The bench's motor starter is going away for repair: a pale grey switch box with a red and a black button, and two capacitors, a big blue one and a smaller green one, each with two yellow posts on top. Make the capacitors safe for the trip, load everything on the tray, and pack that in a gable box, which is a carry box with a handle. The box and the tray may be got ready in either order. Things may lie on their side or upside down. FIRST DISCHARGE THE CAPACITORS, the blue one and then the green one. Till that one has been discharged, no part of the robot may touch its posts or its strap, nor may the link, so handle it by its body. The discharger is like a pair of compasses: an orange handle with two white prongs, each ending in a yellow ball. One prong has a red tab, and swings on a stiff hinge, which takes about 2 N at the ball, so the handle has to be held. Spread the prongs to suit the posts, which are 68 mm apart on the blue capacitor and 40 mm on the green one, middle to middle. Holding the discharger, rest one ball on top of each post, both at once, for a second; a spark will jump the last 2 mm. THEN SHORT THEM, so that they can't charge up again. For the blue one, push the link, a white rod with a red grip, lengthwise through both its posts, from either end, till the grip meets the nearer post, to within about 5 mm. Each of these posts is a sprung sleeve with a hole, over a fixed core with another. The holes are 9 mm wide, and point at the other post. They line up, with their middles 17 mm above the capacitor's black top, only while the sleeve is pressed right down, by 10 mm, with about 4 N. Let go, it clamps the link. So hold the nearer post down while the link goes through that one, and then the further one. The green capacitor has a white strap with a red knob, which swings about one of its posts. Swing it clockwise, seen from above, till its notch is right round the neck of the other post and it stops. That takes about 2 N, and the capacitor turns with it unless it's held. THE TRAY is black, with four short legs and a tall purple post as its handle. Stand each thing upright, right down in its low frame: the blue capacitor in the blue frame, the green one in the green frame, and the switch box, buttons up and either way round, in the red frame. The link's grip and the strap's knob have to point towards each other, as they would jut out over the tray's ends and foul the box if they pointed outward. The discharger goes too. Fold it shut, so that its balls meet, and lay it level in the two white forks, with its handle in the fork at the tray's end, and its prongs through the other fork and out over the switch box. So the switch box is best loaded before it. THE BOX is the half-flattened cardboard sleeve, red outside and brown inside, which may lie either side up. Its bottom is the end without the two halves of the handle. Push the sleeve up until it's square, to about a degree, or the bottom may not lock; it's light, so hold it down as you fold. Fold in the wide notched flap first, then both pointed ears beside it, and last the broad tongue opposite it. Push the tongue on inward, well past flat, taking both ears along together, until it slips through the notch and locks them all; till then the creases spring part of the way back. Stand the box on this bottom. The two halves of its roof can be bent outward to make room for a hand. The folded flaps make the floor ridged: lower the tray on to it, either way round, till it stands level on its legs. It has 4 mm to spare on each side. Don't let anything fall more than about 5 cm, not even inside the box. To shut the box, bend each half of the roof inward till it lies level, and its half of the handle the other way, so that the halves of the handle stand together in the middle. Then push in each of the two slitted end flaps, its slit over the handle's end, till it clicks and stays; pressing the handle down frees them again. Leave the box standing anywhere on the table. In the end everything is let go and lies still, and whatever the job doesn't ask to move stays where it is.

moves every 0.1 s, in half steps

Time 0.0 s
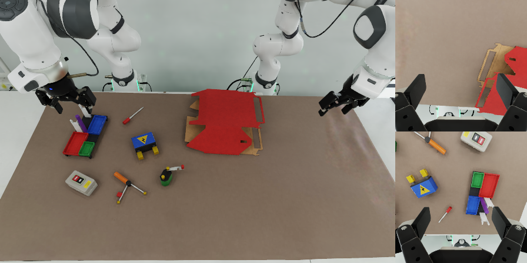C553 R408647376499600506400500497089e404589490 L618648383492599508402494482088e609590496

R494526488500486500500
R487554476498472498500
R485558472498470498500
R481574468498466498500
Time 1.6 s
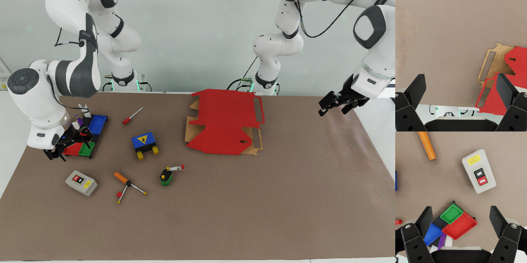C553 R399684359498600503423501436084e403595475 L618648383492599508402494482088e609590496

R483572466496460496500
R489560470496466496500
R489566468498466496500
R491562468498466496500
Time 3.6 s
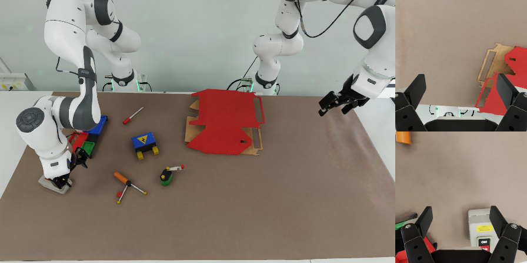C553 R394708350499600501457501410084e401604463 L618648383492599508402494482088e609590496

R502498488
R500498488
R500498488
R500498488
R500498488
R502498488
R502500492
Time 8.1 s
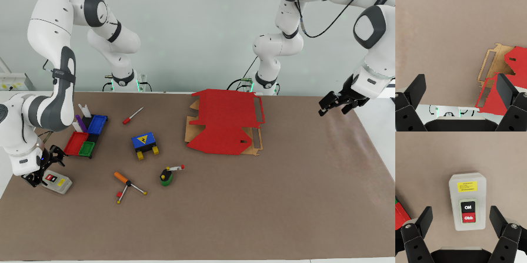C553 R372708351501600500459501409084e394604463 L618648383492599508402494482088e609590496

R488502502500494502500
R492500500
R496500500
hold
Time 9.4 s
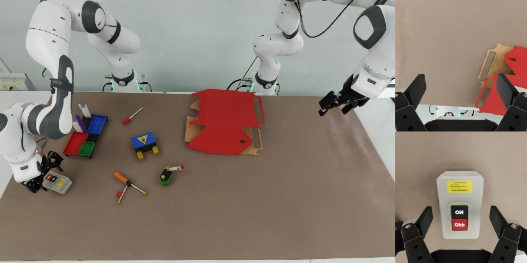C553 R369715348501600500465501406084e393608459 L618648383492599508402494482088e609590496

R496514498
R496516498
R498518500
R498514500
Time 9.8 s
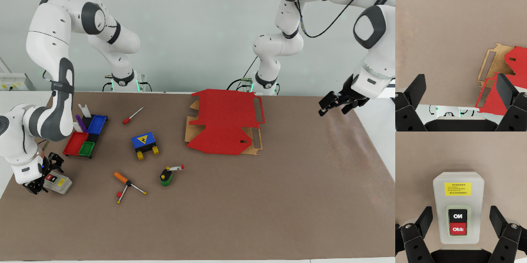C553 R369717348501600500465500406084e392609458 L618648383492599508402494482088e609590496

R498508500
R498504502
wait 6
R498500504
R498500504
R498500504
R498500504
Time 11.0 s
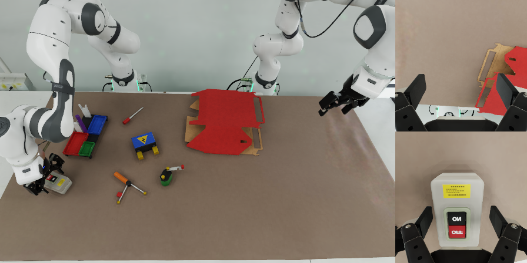C553 R369718347501600500465500406084e392609457 L618648383492599508402494482088e609590496

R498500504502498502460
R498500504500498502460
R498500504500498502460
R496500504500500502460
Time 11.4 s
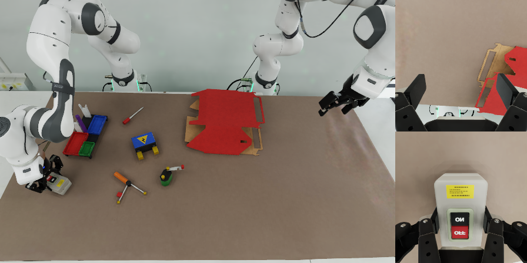C553 R369718347501600500466500406058e392609457 L618648383492599508402494482088e609590496

R496500504502500502460
R496498504502500502460
R496498504502500502460
R496498504
R496498504
R496498504
R496498504
R496474506502502502490
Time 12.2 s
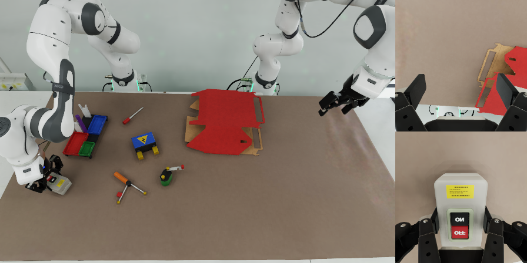C553 R369718348501600500466500406058e392609458 L618648383492599508402494482088e609590496

R496448508502504502490
R499438524502520500490
R503430538502536498490
R507438554502548496490
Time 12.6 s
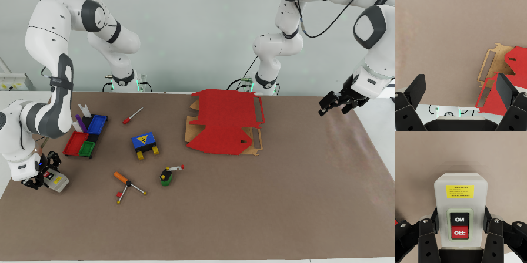C553 R368712350500600501458501409058e393607460 L618648383492599508402494482088e609590496

R509450566502554496490
R512460574502558494490
R516466578502560492490
R520466576502560492490
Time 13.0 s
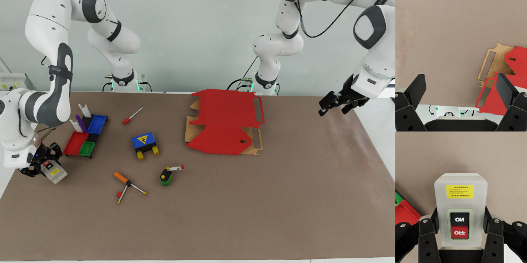C553 R367708358500600502435502424058e394601467 L618648383492599508402494482088e609590496

R522466574502560492490
R526466573502562490490
R528466573502562490490
R528466573502562488490
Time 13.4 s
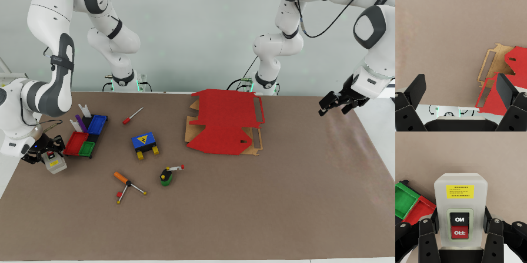C553 R367705368501600504416503446058e395597474 L618648383492599508402494482088e609590496

R529466571500562488490
R531466571500562488490
R531466571500562488490
R533464571500562488490
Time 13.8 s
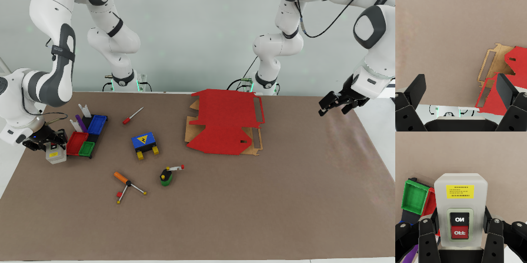C553 R367703377503600506404504473058e396593481 L618648383492599508402494482088e609590496

R531464569500562488490
R533468567500560488490
R535474567500558488490
R539490555498544488490
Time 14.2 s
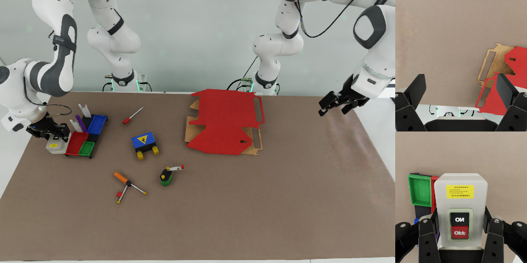C553 R368700386505600506400505500058e397590489 L618648383492599508402494482088e609590496

R541502543498530488490
R541510529496520488490
R538510515494516490490
R532508505492512492490
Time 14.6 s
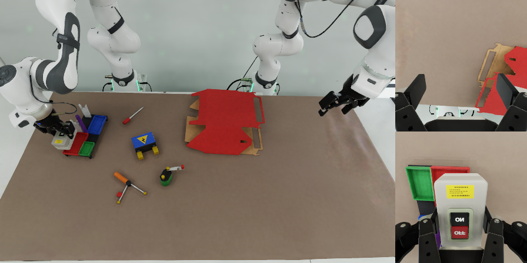C553 R371703392506599508400506507058e397589492 L618648383492599508402494482088e609590496

R530504501492510492490
R530502501492510492490
R528502499492510492490
R528502499492508492490
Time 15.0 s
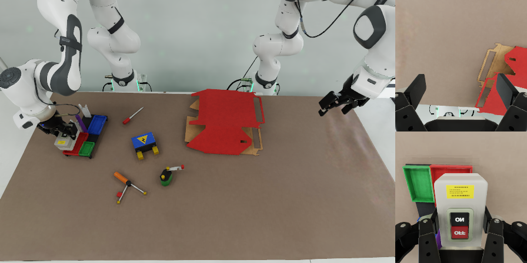C553 R372706393506600508400505508058e397589492 L618648383492599508402494482088e609590496

R528500499492508490490
R526494497492508490490
R524490495492508492490
R522486492492508492490
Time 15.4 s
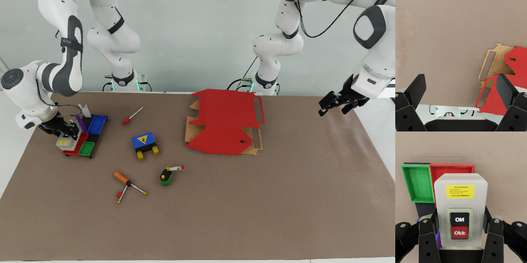C553 R372708394506599508401506508058e397589492 L618648383492599508402494482088e609590496

R522486492492508492490
R522486492492508492490
R522486492492508492490
R522486492492508492490
R522486492492508492490
R518486494494506492490
R510490498496504496490
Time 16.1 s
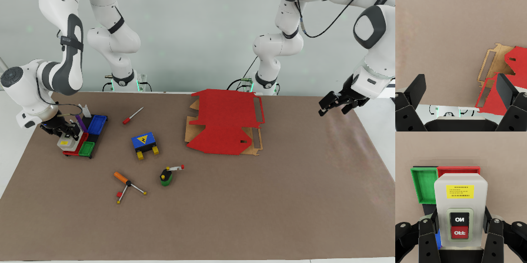C553 R375706392509599505401509510058e397589493 L618648383492599508402494482088e609590496

R504494500
hold
hold
hold
hold
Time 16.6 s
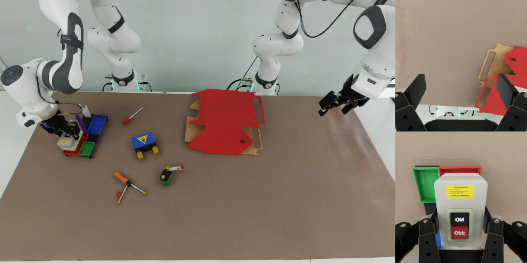C553 R375706393510599504401509511058e398588494 L618648383492599508402494482088e609590496

R504502498
R508506498
R508508498
R508510500
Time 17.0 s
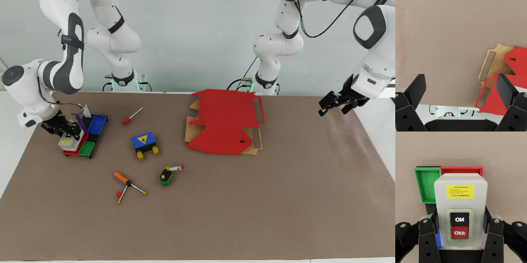C553 R376706393510599504401509511058e398588494 L618648383492599508402494482088e609590496

R504514498
R502516498
R498514496
R496512494
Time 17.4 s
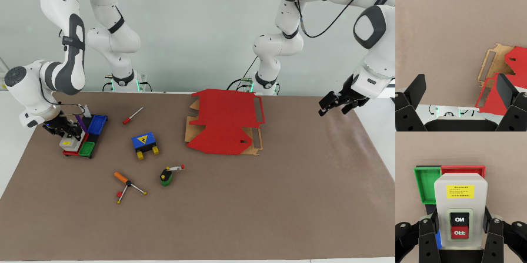C553 R376708393510599504401510511058e398588494 L618648383492599508402494482088e609590496

R494510492
R490510490
R490510488
R488512486
R490514486
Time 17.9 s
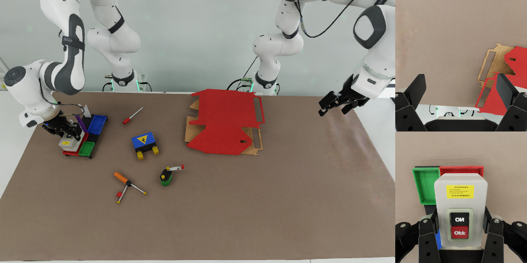C553 R376708393510599503401509512058e398588494 L618648383492599508402494482088e609590496

R490518486
R492520486
R492524488
R494524488500498506490
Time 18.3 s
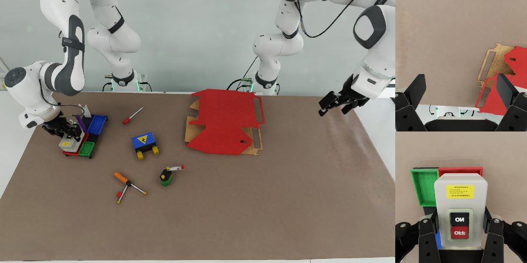C553 R376709392510599503401509512058e398589493 L618648383492599508402494482088e609590496

R496526490496498512490
R498526494494498516490
R498526500494496522490
R496518504498496520490
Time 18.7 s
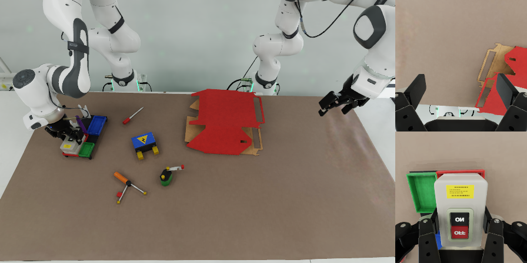C553 R376712391505600499401505513058e398589493 L618648383492599508402494482088e609590496

R494508504500496514490
R494504506502496510490
R490504506502496508490
R490504506502496508490
R490504506502496508490
R490504506504496508490
R490504506504496508490
R490504506504496508490
R490504506504496508490
R490504506504496508490
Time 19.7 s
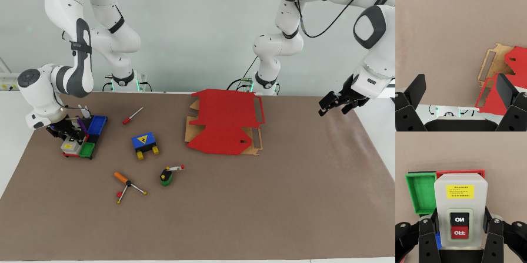C553 R377712391503600498401503513058e398588493 L618648383492599508402494482088e609590496

R490504506504496508490
R492504504502496506490
R492504504
R492502502
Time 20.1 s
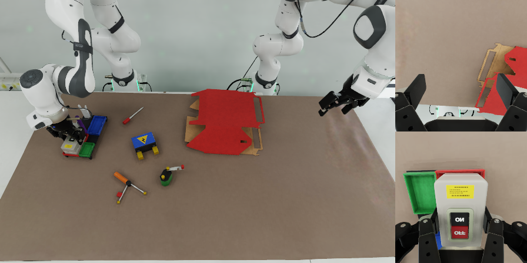C553 R376712391501600499401501511058e398588493 L618648383492599508402494482088e609590496

R492502502
R492502502
R492502502
R492502502
R492502502
R494502502
R496502502
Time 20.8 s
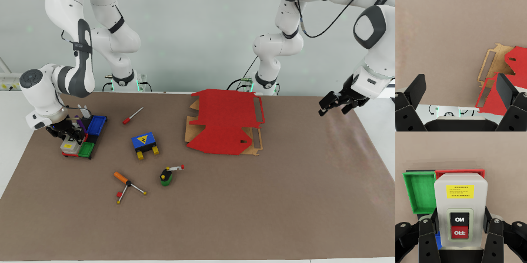C553 R376712391500600499401500511058e398588494 L618648383492599508402494482088e609590496

hold
hold
hold
R500502500502500500514
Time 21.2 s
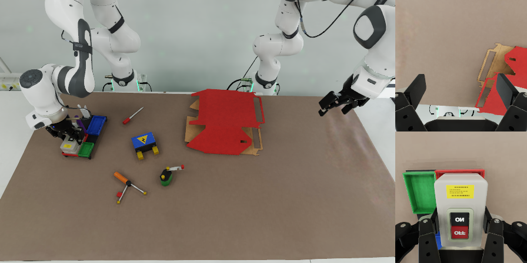C553 R375712392500600499401500511058e398588494 L618648383492599508402494482088e609590496

R498500500502500500512
R498500500502500500512
R500500500500500500509
R504472498
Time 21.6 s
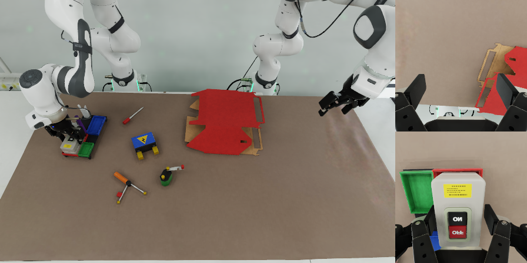C553 R375713392500600499401500511070e398588494 L618648383492599508402494482088e609590496

R506444496500498500500
R520432496500488500500
R534428499502478498500
R552446501502462498500
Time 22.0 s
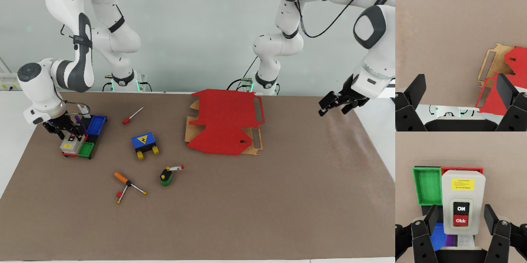C553 R377706392499600498400499505070e399587498 L618648383492599508402494482088e609590496

R564466501502452498500
R570482501504446498500
R574492506504444498500
R576496508504444498505
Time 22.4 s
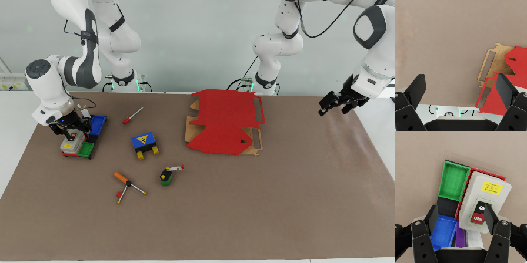C553 R385703392499600498402499479070e400587500 L618648383492599508402494482088e609590496

R574494510502444498505
R574494510502444498506
R574494512502444498500
R574496510502444498500
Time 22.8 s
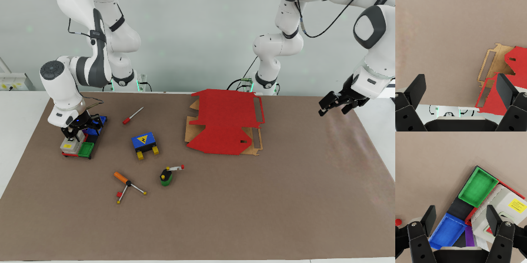C553 R395704392499600499412499452076e402587501 L618648383492599508402494482088e609590496

R576496510502444498500
R576498510500444498500
R576498508500444498500
R574498508500444498505
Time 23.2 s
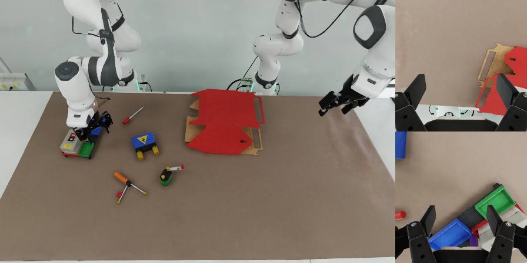C553 R405705394499600500429499430076e403587501 L618648383492599508402494482088e609590496

R574498506500442498505
R574500504500442498505
R574500504500444498500
R574502504500444498500
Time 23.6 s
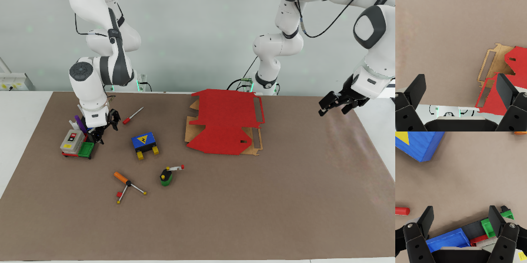C553 R415705395499600500452499412081e404587501 L618648383492599508402494482088e609590496

R574502502500444496500
R574504502500444496500
R576506502500444496500
R578508500500444496500
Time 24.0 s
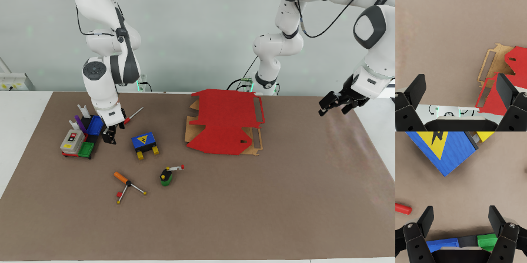C553 R424706396498600500478499402081e405587501 L618648383492599508402494482088e609590496

R580508500500444496500
R580510498502444496500
R580512498502444496500
R560512493502460496500
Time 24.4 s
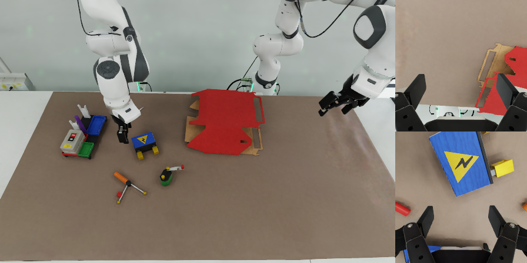C553 R434706397498600499506499400081e406587501 L618648383492599508402494482088e609590496

R558512491502464496500
R554510489502466496500
R556508489504466496500
R546506487504476496500
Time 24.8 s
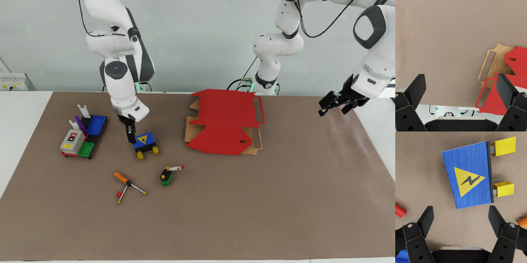C553 R439707398498600499523499403081e407587500 L618648383492599508402494482088e609590496

R544506485504478496500
R542506485504480496500
R542506485504480496500
R542504487504480496500
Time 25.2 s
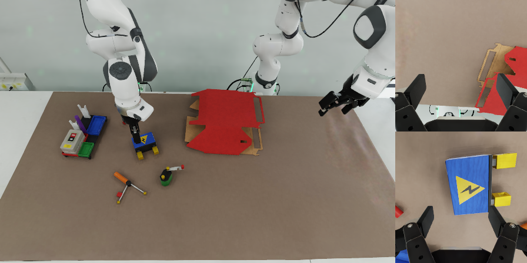C553 R442708398498600499532499405081e408587499 L618648383492599508402494482088e609590496

R542504487502482496500
R542504487502482496500
R538504487502486496500
R532504485504490496500
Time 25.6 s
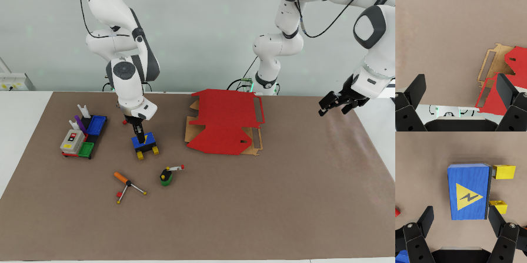C553 R444708398498600498538499408081e408587499 L618648383492599508402494482088e609590496

R528504485504494496500
R524504485504496496500
R524504485504496496500
R522504486504496496500
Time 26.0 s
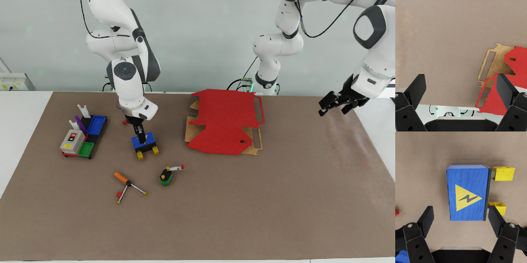C553 R445708398498600499540499408081e409587499 L618648383492599508402494482088e609590496

R522502486504496496500
R522502486
R522502486
R522502486
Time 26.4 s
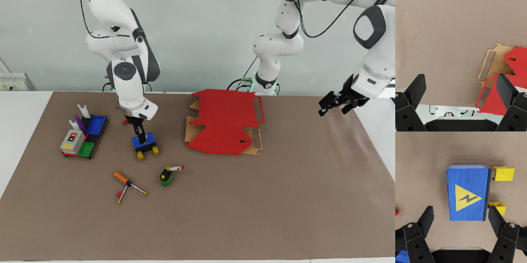C553 R445708398498600499540499408081e409587498 L618648383492599508402494482088e609590496

R522502486
R520502488
R516504494
R510502500
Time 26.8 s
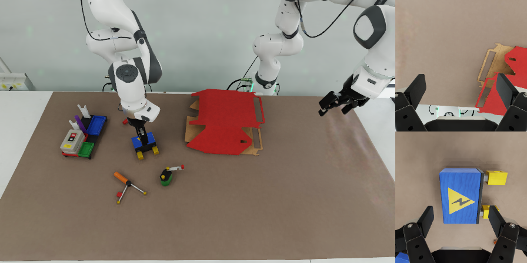C553 R447709396499600499542500409081e410588496 L618648383492599508402494482088e609590496

R504500504
R502496506
R502496508
R502494508
R502496510
R502496510
R502496510
R502496510
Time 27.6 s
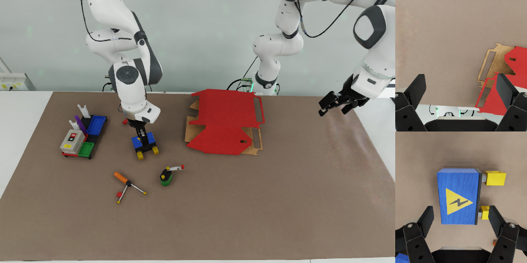C553 R448709395499600499542500409081e410588495 L618648383492599508402494482088e609590496

R502496510
R502496508
R500494506
R500494504
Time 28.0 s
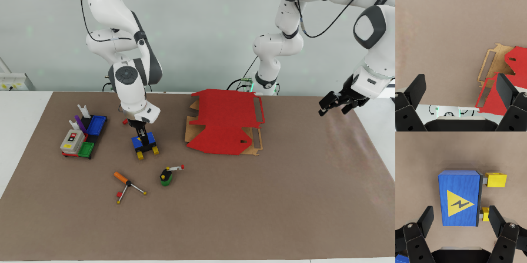C553 R448709396500600501541501409081e410588495 L618648383492599508402494482088e609590496

R498494504
R498494504
R498494504
R498494504
R500494504
R500494504
R500494504
R498494504
R500510502
R500524502
R500528500
R500538500
R500540498
R502540496
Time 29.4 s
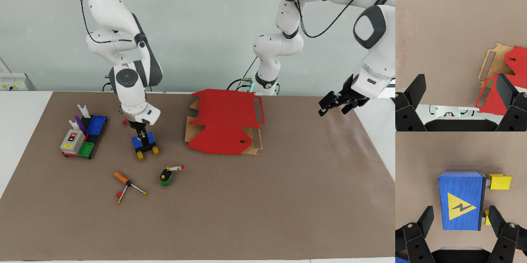C553 R448712397500600502541502409081e410589494 L618648383492599508402494482088e609590496

R502536496
R500534496
R500534496
R500534496
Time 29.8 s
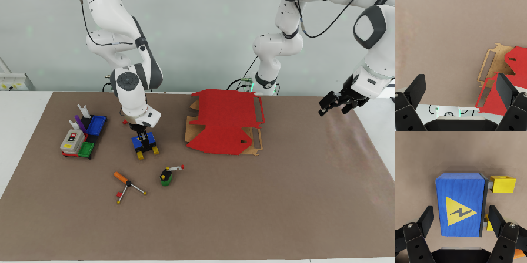C553 R448715396500600502541502409081e411589492 L618648383492599508402494482088e609590496

R500530496
R500524496
R500518496
R500514496
